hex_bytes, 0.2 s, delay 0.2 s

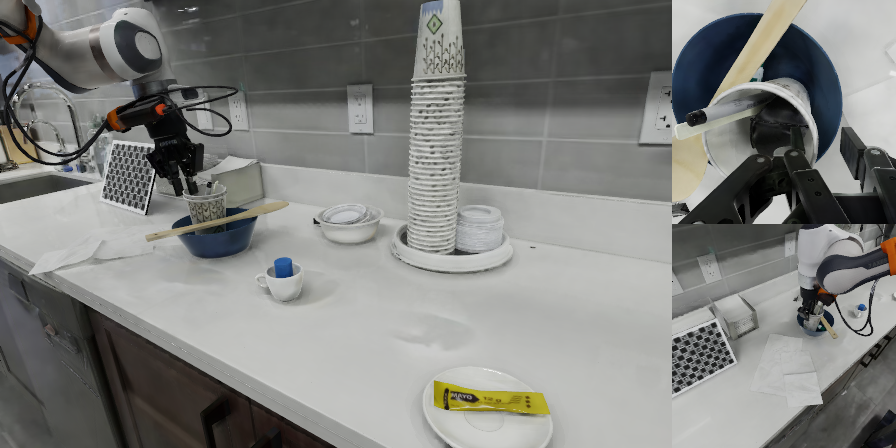R -334 205 845, 14 99 -6, -93 15 34, 33. Camera 336, -2 34 94, 100 6 0

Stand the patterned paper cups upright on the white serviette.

8057FE8038008008009E4
